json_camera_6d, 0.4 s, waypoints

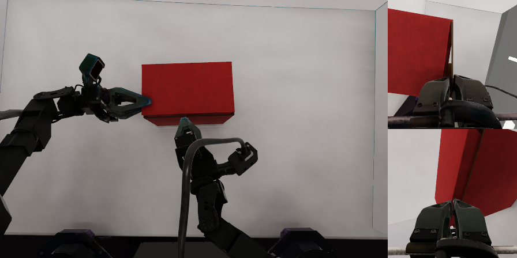R -16 -7 586, -23 -80 56, 19 52 83, 0. L -102 -55 609, 100 -3 0, 0 -22 -98, 3. Camera 854, 1 -7 -100
{"right": {"position": [-0.016, -0.007, 0.586], "rotation": [0.953, -0.302, -0.033, 0.195, 0.524, 0.829], "gripper": 0.000}, "left": {"position": [-0.102, -0.055, 0.609], "rotation": [-0.034, -0.975, 0.218, -0.004, -0.218, -0.976], "gripper": 0.003}}

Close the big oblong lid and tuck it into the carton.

{"right": {"position": [-0.018, -0.026, 0.584], "rotation": [0.953, -0.303, -0.005, 0.186, 0.571, 0.800], "gripper": 0.000}, "left": {"position": [-0.101, -0.047, 0.622], "rotation": [-0.020, -0.972, 0.233, 0.016, -0.234, -0.972], "gripper": 0.000}}
